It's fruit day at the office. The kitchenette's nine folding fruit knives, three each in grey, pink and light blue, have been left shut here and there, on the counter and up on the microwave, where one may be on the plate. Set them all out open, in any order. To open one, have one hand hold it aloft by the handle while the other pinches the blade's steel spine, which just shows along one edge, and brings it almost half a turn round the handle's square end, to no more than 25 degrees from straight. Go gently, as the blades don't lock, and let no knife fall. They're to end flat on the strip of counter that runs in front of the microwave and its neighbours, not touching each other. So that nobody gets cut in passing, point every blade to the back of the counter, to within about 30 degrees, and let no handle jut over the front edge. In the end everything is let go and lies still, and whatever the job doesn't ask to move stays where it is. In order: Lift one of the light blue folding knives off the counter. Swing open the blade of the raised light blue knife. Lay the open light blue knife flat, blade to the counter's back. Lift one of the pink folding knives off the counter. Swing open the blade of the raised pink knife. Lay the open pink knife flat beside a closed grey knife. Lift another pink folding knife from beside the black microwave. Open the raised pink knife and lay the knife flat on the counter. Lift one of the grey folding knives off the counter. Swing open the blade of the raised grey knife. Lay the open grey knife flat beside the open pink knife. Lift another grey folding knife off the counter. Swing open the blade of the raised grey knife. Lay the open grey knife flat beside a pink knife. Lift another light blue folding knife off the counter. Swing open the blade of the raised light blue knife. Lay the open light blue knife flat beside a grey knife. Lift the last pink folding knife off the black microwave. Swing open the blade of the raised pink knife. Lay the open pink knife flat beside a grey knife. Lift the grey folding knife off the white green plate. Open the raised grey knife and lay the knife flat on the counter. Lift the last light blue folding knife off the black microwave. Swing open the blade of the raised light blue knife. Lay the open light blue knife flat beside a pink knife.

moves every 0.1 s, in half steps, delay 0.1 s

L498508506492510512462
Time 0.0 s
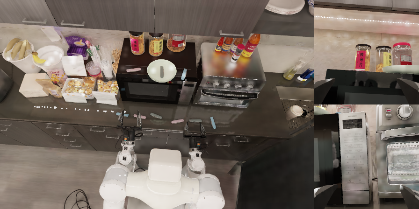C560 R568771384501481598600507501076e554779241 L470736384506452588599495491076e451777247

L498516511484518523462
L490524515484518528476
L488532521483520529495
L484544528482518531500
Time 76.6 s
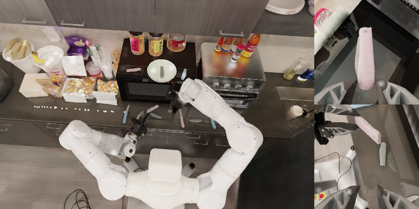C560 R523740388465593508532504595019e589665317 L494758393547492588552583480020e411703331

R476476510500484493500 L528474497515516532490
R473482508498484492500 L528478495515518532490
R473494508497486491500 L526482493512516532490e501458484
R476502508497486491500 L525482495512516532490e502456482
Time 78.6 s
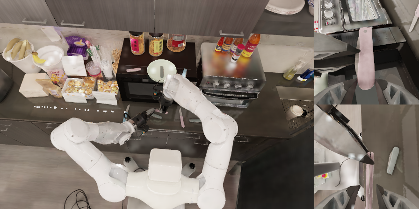C560 R512749389477597495512508599019e569669328 L505750392572519567477597496020e420672321

hold
R501496506
R503494507
R502498504
hold
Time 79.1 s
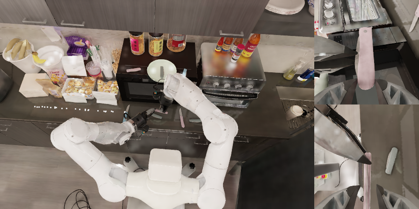C560 R512747390477597496513508599019e569669328 L505750392572519567477597496020e420672321

R500502500501500498481
R500502500501500498481
R500502500500500500494
hold
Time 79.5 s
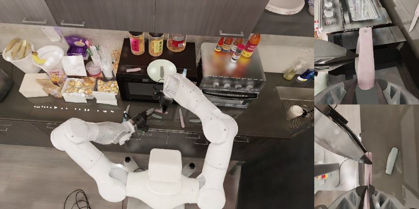C560 R512748390477597496513508599001e569669328 L505750392571519567477597496020e420672321

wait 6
L500500500500502500525
L500500500500502500525
L499500502500500500519
L497502505
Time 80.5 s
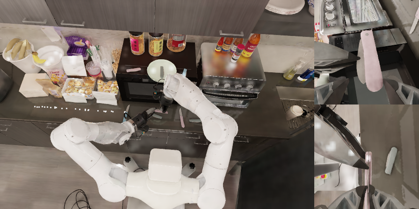C560 R512748390477597496513507599001e569669328 L506750391573519566478597497042e420672321

L497502505
L497502505
L495502504
R503498499501500506499 L495502504498496489500
R503494499501500513499 L495500504497496479500
R504490498502502526499 L494502506497496476500
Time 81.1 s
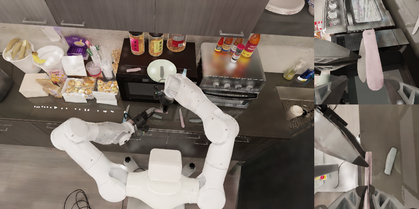C560 R513748391474597496513507599001e572669327 L505750391573515567483598496044e419674322

R505488496503502536499 L494500506497496476500
R511490495503502538499 L495500504497498486500
R507492493503502538499 L495500504
R507494493503502538499 L498500503
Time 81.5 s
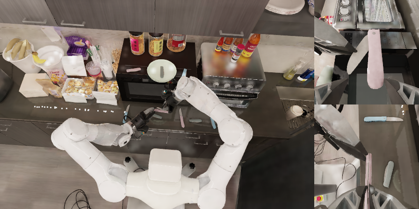C560 R515745391451587500513507599001e587672325 L505750392574507567496600494044e416680324

R509494494503502538499e582546485 L496500502
R512494493503502538499e579552483 L496516502500498500484
R509494494503502538499 L497532501500498500484
R509496494503502538499 L501524503500498500492
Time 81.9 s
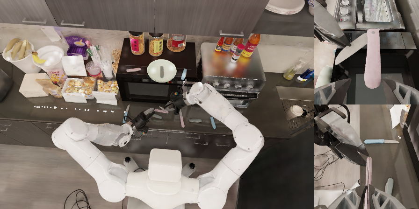C560 R517743391429570504512507599001e603681321 L505752392574507567496600494033e416682325

R511496495503502538499 L503508502
R512498496502504533499 L503510502498498484472
R509498497503502528499 L500520500496498471472
R507498497502502526499 L496526502495496465481
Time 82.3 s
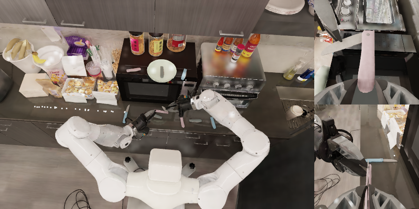C560 R520743390413550507512507599001e613690318 L506754391574501567505600493020e416688330

R507498497502502526499 L499524502495496465481
R507498497501502527499e526546491 L501522503496496466481
R509500497501502527499e522548493 L503522502496496466490
R509500497504502527499 L506522502495496465490e498590513
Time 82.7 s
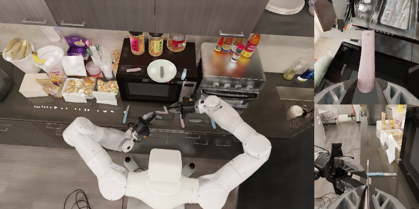C560 R522742390406532509512507599001e618698316 L507759391570484569531595490020e416704336

R508502498502502526499 L508522503495496465490e497594505
R507500497502500526499 L506518502497496464490
R508502496502500526499 L509518501497496464490
R509504497501502527499 L513518502496498466490e516584498
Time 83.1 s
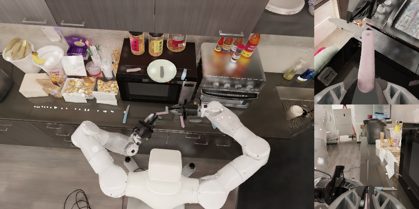C560 R524742389401513511512506599001e620705316 L509763390562469571556582488020e418722338

R509506497501502527499 L513518502496498466490e512588489
R507504497502502526499 L513514502497496464490
R507506497502500526499 L515514503496496463490
R503506499500500514499 L508508503496498481490e508550484
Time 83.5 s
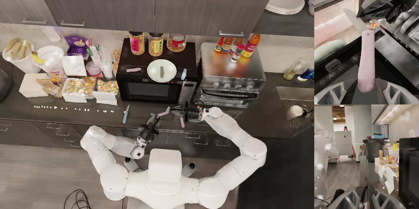C560 R526742389401493512512506599001e620712316 L512766390551455573576564486020e423738338

R501506498499500512499 L506506502498498484490e503546481
R502502497502500516499 L508502503500496478490
R504508498500500514499e499534502 L512508501497496479490
R502506497500500514499e496534502 L511506502497498479490
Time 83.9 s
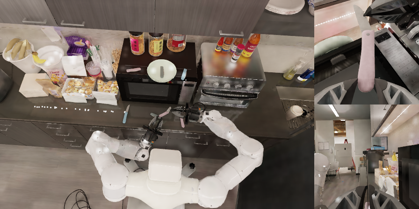C560 R527743389402482513512506599001e620717317 L514768389543450575585551486020e427749335

R502506497502500516499 L511504502498498477490
R502506497502500516499 L511504502497498479490e518552469
R499506497499500512499 L508502503499498487490
R498504496
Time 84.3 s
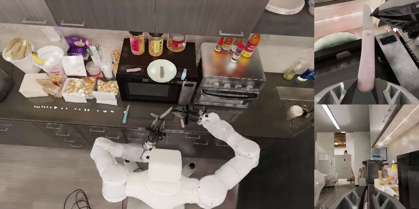C560 R528744389405472514512506599001e619723318 L516769389535446577591538485020e430758330

R497502498 Le500508493
R496502495 Le498506492
R495502497
R495502497
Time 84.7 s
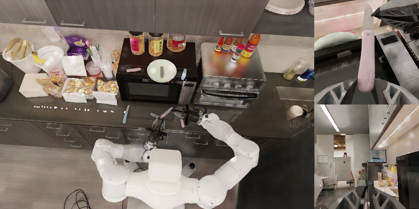C560 R529744389405470514512506599001e618724318 L517770389533445577592536486020e430760329

R495502497
R496504495
R496504495
R495504497500498500517
R495504497500498500517
R498500496500498500511
R502498501
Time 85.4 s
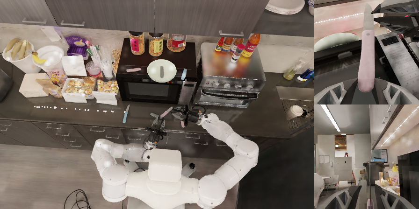C560 R528744388405470513511507599016e618724318 L516769390533445576592537486020e430760329

hold
hold
R503498499
R506500499
R528506497 Le493518478
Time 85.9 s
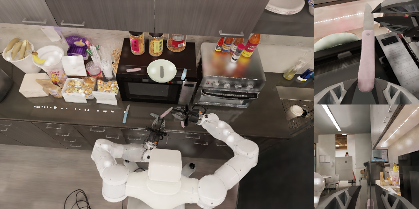C560 R528744388405471512511506599017e618724318 L517769390534445576592537486020e430760329

R551512496 Le491522470
R552516498504504486521 L488500504485496497490
R539516500508506474521 L487498506469492496490
R539512502510506471511 L480500501463494497490e459502461
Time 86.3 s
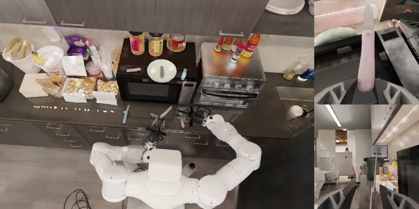C560 R536748387403477513512504599032e621723315 L516770390532452582592536485020e427762324

R542518502508506470500 L474502499465496495490e453500452
R547524502507506468500e521484466 L456506504465492495490
R549526502506504470500e519488467 L455504503465492495490
R553526507505506472500 L447508503463494497490
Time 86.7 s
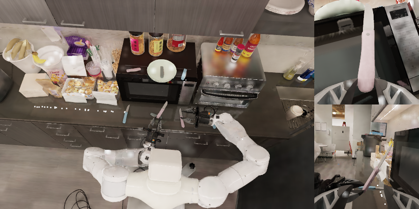C560 R544753387401497515515496599037e625718309 L510772391528473592593530481020e419761318

R554530510504506469500 L446508502465494495490
R555532511502506468500 L440510503466494497490e451464462
R557532512501506469500 L439512505466494497490e452460460
R559534513501504469500 L433514506465492498490
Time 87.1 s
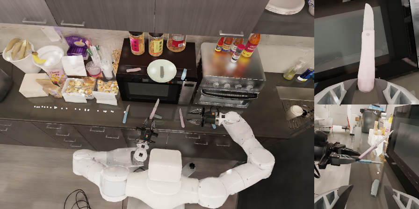C560 R556762388404522518516491598037e627715305 L497777391522502597595522478020e408752311

R559536513500504468500 L435514504468494498490
R556536513497504469500 L436516505468494498490
R553534514497504469500 L436518505465494498490
R550534515497502469500 L439516505466494497490
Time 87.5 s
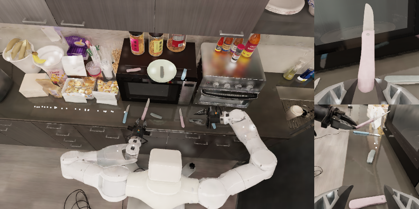C560 R568770390412544519516489598037e628712304 L483783392518529594596514477020e399741306

R548532515497500469500e496500509 L441518506468492498490
R545534516495500468500e493500514 L448522506467492499490
R541530518494500469500 L452524507467494499490
R538530516493498471500 L457526507467494499490
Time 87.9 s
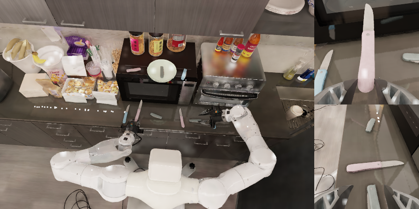C560 R578779392425564517513489599037e626711306 L472789392514553584598507479020e395731302

R535528516493500471500 L461528508467492499490
R532528514492498468500 L474528507468492498490
R524522514493496471500 L483526508468492498490
R515510510495498482500 L493514507481496499490
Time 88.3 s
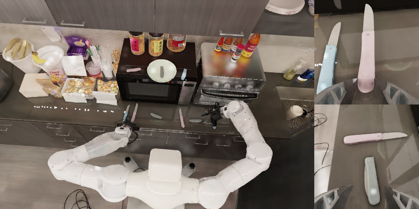C560 R585786395441580512510493599037e623709312 L465796392511573567599501483019e395729303

R512508508496498485500 L497510508
R510508507496498485500 L501518503
R506506506496498488500 L502520501
R508506506496498488500 L502516501
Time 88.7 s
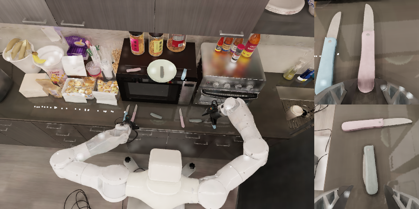C560 R587788396451587507507496600037e620707316 L464800393510577563599500484019e396730305

R507504504497500491500 L500510500
R504504505496498488500 L499508502
R507510504493496481500 L501508503e502512497
R503510507495496479500 L502508501e502514497
